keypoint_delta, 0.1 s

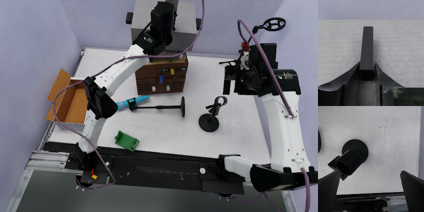R 322 535 419, 14 75 65, 99 -10 -9, 86. L 35 409 707, 5 -5 100, 100 4 -4, 16. Camera 849, 2 85 53, 100 -2 0

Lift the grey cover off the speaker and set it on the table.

R500500500 L491477493485482499517485498
